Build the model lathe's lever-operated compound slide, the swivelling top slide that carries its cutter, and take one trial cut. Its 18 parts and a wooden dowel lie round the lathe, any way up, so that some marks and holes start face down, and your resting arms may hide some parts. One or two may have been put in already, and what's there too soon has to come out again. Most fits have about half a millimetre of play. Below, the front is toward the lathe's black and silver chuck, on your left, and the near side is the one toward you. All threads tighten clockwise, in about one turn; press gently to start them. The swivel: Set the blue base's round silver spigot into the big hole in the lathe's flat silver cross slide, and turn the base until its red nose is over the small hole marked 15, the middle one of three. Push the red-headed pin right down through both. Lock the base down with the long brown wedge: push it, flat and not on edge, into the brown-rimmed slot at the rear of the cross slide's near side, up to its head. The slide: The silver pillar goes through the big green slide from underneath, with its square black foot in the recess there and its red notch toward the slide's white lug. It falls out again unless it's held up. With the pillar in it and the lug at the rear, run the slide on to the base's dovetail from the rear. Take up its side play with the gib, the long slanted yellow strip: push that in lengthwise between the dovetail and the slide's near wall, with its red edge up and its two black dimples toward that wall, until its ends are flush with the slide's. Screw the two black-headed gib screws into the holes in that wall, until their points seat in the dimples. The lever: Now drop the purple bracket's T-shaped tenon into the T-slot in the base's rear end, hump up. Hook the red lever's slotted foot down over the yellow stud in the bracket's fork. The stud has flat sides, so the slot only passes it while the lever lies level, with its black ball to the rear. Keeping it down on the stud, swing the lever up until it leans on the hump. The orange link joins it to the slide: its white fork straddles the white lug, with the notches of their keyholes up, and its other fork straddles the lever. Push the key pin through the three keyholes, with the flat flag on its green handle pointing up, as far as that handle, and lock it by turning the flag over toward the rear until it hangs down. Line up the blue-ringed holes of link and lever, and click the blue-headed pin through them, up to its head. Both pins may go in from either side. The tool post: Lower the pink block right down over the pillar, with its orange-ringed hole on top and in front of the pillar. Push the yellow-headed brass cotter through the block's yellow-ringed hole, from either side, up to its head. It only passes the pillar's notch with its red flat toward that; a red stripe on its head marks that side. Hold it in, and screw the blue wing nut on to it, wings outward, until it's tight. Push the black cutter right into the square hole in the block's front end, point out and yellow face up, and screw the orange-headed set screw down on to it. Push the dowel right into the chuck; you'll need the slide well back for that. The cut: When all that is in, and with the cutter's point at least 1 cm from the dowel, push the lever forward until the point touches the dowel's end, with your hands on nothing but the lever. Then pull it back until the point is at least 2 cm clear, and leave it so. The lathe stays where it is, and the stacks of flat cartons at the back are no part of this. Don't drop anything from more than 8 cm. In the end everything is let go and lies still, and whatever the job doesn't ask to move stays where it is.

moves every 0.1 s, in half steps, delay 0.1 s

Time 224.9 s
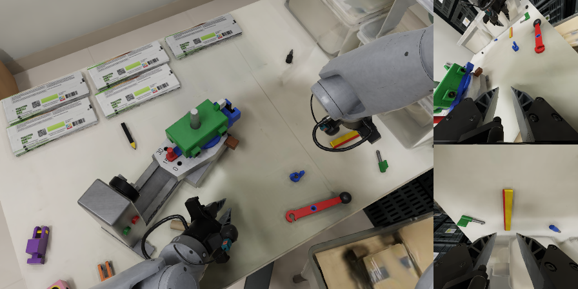C563 R581690362545587523454500589037e577567317 L501689313540554574543559432022e414624226

R507526505500498500500
R507522505
R506522506
R508522507
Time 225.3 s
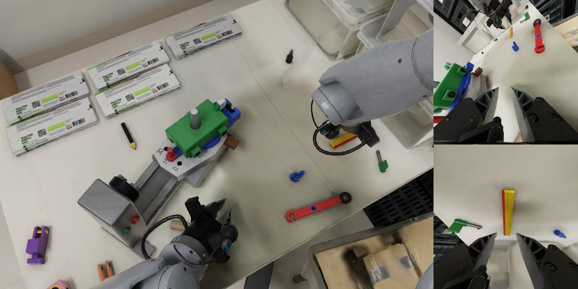C563 R583695362544587523453500588037e576571318 L501689313540554574543559432022e414624226

R506518506
R504514506
R502512505
R501506504
